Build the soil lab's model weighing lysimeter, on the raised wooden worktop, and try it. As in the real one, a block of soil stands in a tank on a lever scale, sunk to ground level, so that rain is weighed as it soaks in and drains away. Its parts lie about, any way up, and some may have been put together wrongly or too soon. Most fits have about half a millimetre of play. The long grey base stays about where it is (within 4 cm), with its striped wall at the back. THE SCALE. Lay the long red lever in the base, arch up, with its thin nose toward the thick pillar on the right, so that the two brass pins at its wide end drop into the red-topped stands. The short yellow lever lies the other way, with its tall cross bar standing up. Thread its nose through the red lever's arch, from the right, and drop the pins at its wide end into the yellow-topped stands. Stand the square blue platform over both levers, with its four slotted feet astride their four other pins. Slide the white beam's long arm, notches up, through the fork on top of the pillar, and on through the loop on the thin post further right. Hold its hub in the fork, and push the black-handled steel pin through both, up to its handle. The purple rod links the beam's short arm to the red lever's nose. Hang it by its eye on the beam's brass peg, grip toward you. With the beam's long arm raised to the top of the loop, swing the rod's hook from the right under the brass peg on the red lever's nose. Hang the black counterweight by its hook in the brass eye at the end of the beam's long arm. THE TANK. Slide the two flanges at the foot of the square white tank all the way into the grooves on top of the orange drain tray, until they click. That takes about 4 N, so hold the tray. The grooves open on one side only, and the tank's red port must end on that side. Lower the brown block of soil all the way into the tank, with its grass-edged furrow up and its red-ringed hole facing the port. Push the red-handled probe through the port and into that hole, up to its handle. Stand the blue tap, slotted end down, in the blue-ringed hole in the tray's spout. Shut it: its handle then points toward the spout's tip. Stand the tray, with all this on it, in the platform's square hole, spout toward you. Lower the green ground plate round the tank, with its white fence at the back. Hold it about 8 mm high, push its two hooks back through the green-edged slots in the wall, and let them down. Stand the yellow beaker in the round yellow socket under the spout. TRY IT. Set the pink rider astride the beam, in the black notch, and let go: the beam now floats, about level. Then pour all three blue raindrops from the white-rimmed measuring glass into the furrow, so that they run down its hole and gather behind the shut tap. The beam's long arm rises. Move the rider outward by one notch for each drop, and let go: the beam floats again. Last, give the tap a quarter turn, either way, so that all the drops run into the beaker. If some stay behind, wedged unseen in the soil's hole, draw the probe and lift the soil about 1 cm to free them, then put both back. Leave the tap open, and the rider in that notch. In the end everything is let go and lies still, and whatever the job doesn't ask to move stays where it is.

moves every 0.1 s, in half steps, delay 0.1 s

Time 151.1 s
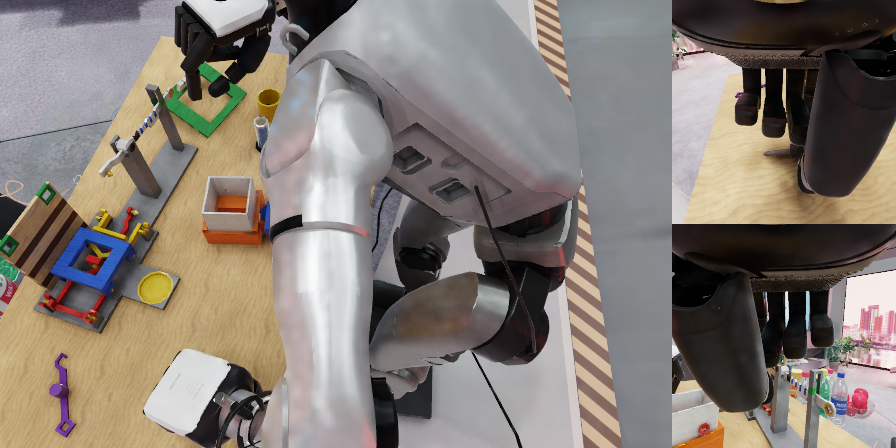C561 R452635383466583455439444443023e504572420 L456672277518594529585500447041e498582260

L500506502
L502504502498502498460
L502504502498502498460
L500500500500500500500
L500500500500500500514
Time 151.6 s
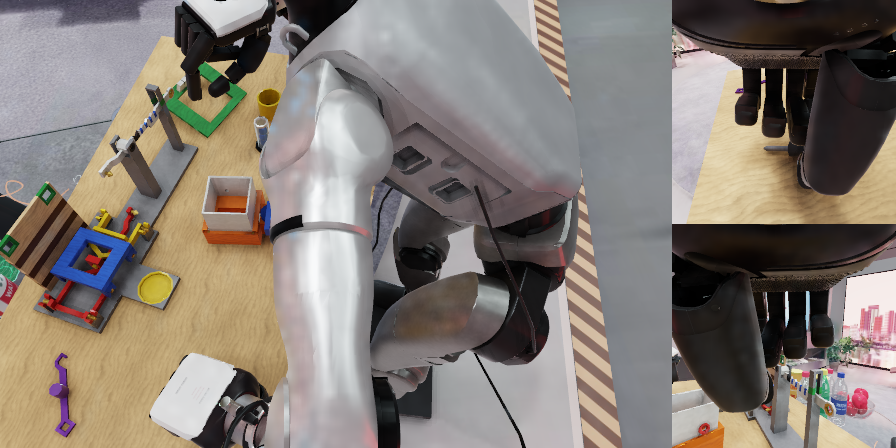C561 R452635383466583455439444443023e504572420 L458673276520594528584498447012e499582260

L504500497500500500514
L504498497498502500507
L496498501
hold
hold
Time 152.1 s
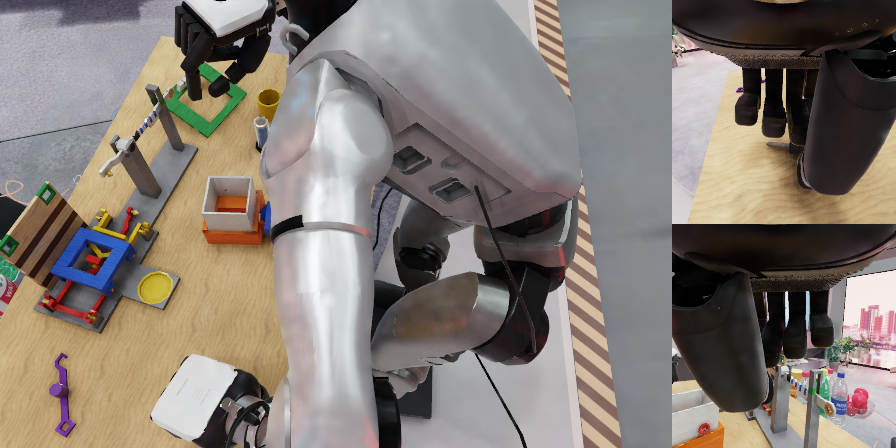C561 R452635383466583455439444443023e504572420 L458673275520594528585498447017e499582260

hold
L498500502500500500482
L498500502500500500482
L498500502500500500491
L498500502500500500491
